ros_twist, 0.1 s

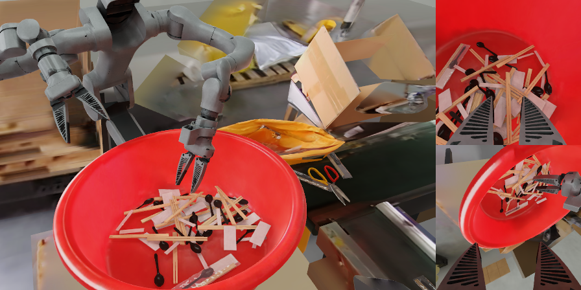R 332 -331 373, 78 -1 -62, 33 86 39, 119. L 481 -102 122, 8 -50 -86, -99 -17 0, 57. Camera 1246 -651 927, -61 55 -56, 67 74 0

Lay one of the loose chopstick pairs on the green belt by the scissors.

right_twist: {linear: {x: 0.000, y: 0.000, z: 0.000}, angular: {x: 0.00, y: 0.00, z: 0.00}}
right_gripper: {position: 0.119}
left_twist: {linear: {x: 0.005, y: -0.001, z: 0.001}, angular: {x: 0.00, y: 0.00, z: 0.00}}
left_gripper: {position: 0.049}
